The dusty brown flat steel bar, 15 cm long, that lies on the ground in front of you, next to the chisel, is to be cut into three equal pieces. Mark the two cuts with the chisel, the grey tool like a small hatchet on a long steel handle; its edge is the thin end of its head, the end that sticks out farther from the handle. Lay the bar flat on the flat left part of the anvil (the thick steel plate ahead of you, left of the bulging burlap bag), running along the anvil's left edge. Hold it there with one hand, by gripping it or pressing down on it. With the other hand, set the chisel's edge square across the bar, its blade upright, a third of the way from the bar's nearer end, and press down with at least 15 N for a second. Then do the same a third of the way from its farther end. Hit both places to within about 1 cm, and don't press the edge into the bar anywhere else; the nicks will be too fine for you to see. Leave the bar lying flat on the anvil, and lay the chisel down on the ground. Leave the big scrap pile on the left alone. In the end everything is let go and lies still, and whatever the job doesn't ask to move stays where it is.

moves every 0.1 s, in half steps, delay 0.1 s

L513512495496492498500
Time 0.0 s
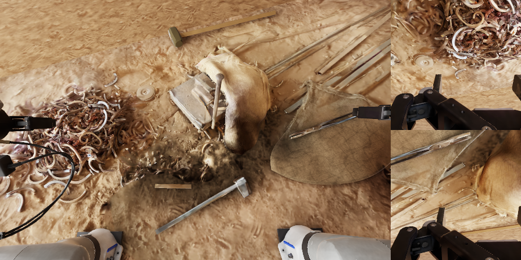C566 R615612316500586551400500500088e599572164 L393618311499589545400500498088e408572162

L525522490494486495500
L542536484491478493500
L548542481491474489500
L536530486493482493500
L536530486493480493495
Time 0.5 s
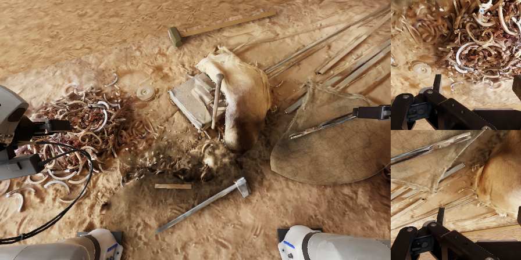C566 R615612316500586551400500500088e599572164 L402626308498592539402506481088e410572162

L542536482491474489495
L538534486493482493500
L537532488493482493500
L546538485491474489500
L542534486493480493500
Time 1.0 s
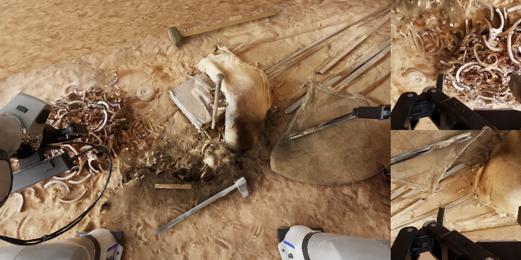C566 R615612316500586551400500500088e599572164 L411634303499595531409512461082e413572162

L537530488493480493500
L544536484491474489500
L540534486491482493500
L539534488493482493494
L546538485491474489494
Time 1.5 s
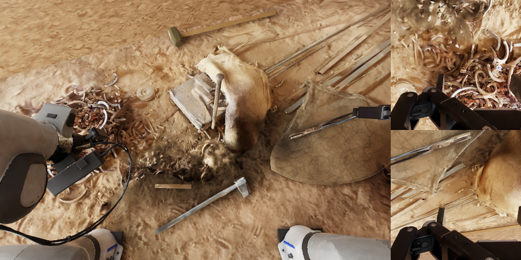C566 R615612316500586551400500500088e599572164 L421643300500597524418514445082e414570164

L542534486493482493500
L539532490493482493500
L544538484491474489500
L540536486493480493500e511488513
L539532490495480493500e513490511
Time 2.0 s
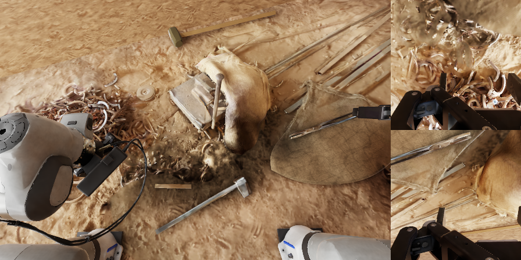C566 R615612316500586551400500500088e599572164 L433653295504599516434515426076e414567167

L546538485491474491500
L537534488491482493500
L539532490493482491494
L546536485491474489494
L540534486493482493500
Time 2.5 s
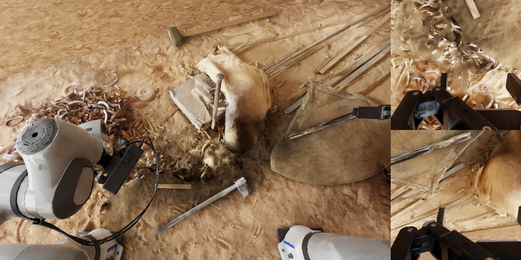C566 R615612316500586551400500500088e599572164 L443661291509599509452513413072e416563172

L539534488495482493500
L546538485491474489500e513482525
L540536486493482493500e514486524
L537534490493482493500
L544536486491474489500
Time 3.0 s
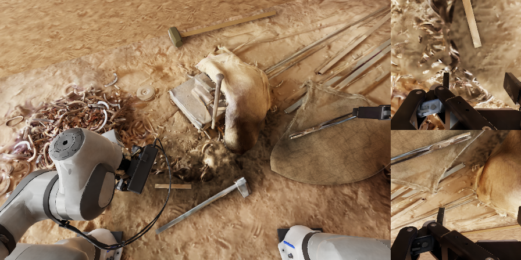C566 R615612316500586551400500500088e599572164 L453671287515599504470509405070e417558178

L542534486493480491500
L533528491497484494495
L529522491495484493495
L531526489494486495500
L523520494496488496500e516490522
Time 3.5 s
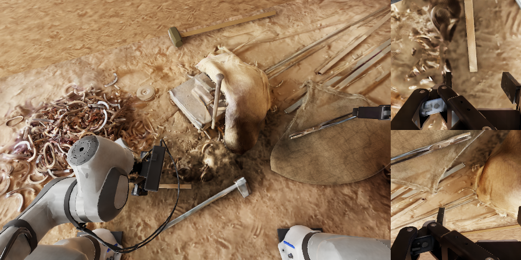C566 R615612316500586551400500500088e599572164 L461678284521598501487504401065e418554186

L519514496498492496500e515496512
L513512495498494498500
L512510497496494498500
L514510497496494498500
L512510499498494498500
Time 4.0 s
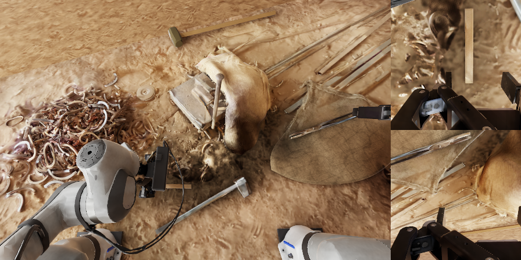C566 R615612316500586551400500500088e599572164 L466681283524597500495501400065e420552190

L510510497500494498500
L510508497498496498500
L506504497
Le508502497
Le507504493
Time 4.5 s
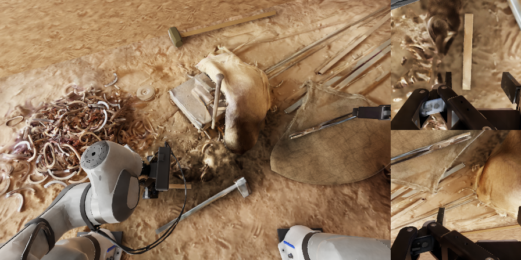C566 R615612316500586551400500500088e599572164 L468683282526597499499499400065e421551193

hold
hold
hold
hold
L488528501501500494487
L476556500501502488487
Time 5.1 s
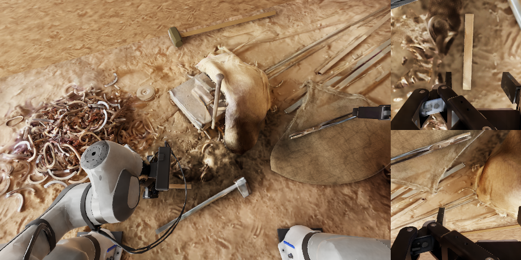C566 R615612316500586551400500500088e599572164 L468684282527596499499499400064e422551195

L472560501501502488490
L481552504499500488488
L488546503501500488488
L480548500501502492491
L489538505500502496492
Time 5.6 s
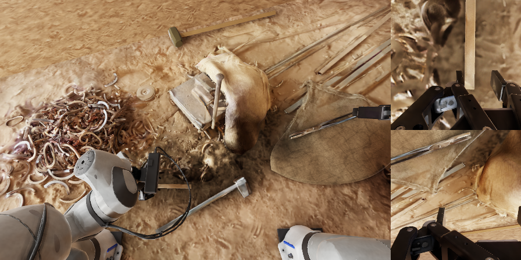C566 R615612316500586551400500500088e599572164 L462698281536593499498499400040e422545218

L497528506500500498492
L496530502502500500494
L496524502
L500518502
L500516502
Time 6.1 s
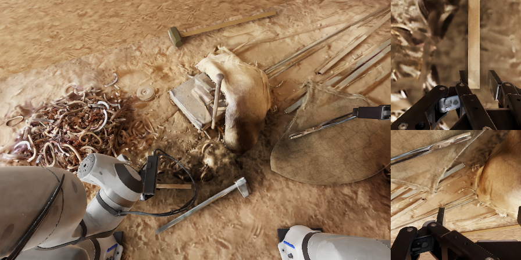C566 R615612316500586551400500500088e599572164 L461705282538593499497500400032e422546235

L500514502
L500510502
L498508502
L498508500
L498508502
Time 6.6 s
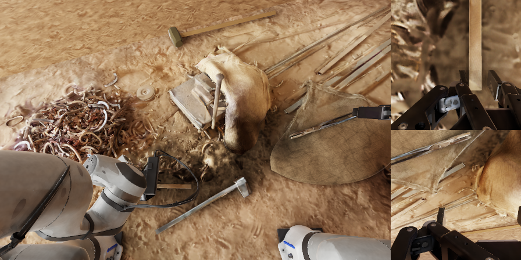C566 R615612316500586551400500500088e599572164 L461708282538593499497500400032e422547242

L500508502
L498508502
L498506502
hold
hold
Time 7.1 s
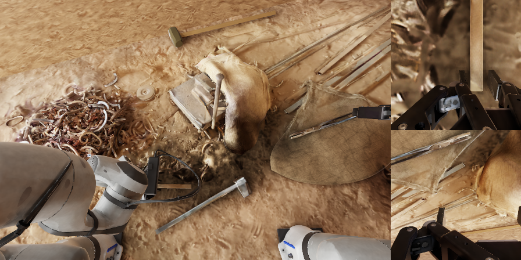C566 R615612316500586551400500500088e599572164 L461709282538593499497500400032e422548245

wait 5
R488510495496494496500 L500500500
R477520490495488489500 L500498500
R460534482492482483500 L500498500498500500488
R452542475490478479500 L500498500500500500488
R468528481493486485500 L498500498500500500491
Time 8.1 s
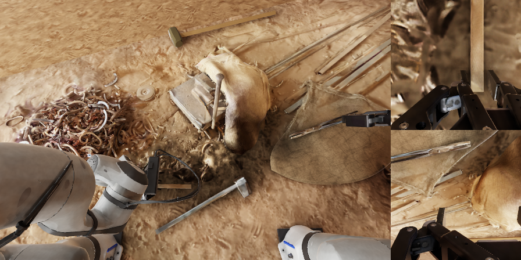C566 R610616314502588548401507491088e600573164 L461709282538593499497500400029e422548244

R470526483493486485494 L498500498500500500480
R462534480490478481494 L498500500500500502480
R463530484493484487495 L498500500500500500483
R467526485493486487500 L498500500500500500484
R464534478490480481500 L500500500500500500484
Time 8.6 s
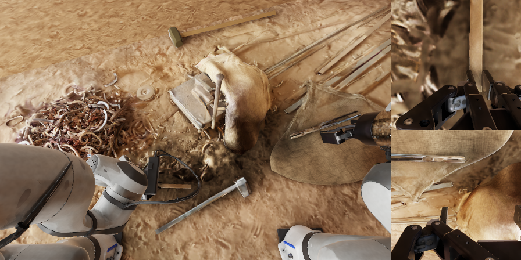C566 R600625309508591541407521472081e604575162 L461709282538593499497500400016e422547244

R466530482493486485500
R467528487493484485500 L500486500
R464534480490478479500 L500472500
R463530484493486485500 L500474498
R465528486493486487493 L503464508500504500490
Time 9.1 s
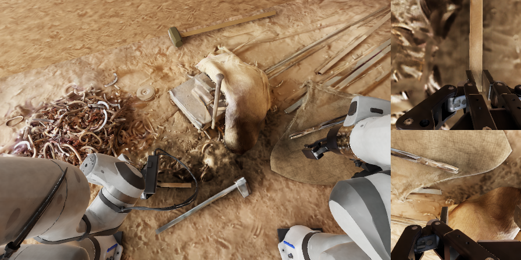C566 R590633304517592536418533454081e608574163 L461705282538593499497500400016e422546237

R464534482490478481493 L509450527500508500490
R463532484491486485494 L506456523498506500490
R471524487495490489500 L504466524498510500490
R475522487493484487500 L510468541498516500490
R464532482492482483500 L516454560498516498490
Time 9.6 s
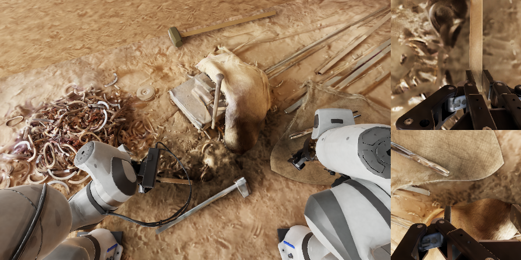C566 R583640300522592533429539442074e610571166 L462697286537593497491501400016e422545222

R462534482492482483500 L513458554498516500490
R463532484492484483500 L513462554498516500490
R463528486494484483500 L514462556498516500490
R463528486493484485493 L516476562498518500490
R463530484491482485493e498466542 L518490564498520500490
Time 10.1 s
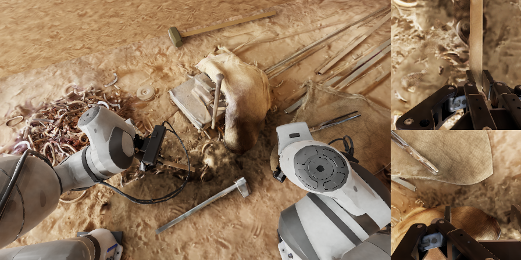C566 R572649295532590531448544426074e611564174 L467685303537592491473501404016e421545227

R463530484492482483495e493464546 L519496568496518500490
R463530486492484483500 L517496570498518500490
R463528484494484483500 L517496568498520500490
R463528484493484485500 L519498568498520500490
R477516492497490492500 L510500543498512500490
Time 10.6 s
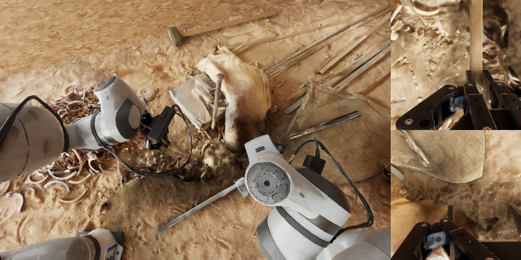C566 R564657291540587530466544417068e608556183 L471683318535592484458500409016e416547244

R479518492495492491495 L510498543498510500490
R473524489493486485495 L513498550500516500490
R460534482492482483500 L521496574498520498490
R475518491495492491500 L509504547496512500490
R481514494495492491500 L510500543498512500490
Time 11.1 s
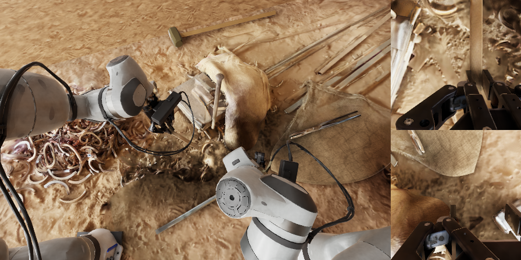C566 R556664287546584530484542411063e601550194 L475683334533592477444500417016e412553261

R475522489493484485500 L517496552502518502490
R460534482494482483500 L521498574498520500490
R477518494497492490500 L509506547496510500490
R480514496495492489495 L508502543498510500490
R473522489493486485495 L513496552502516500490
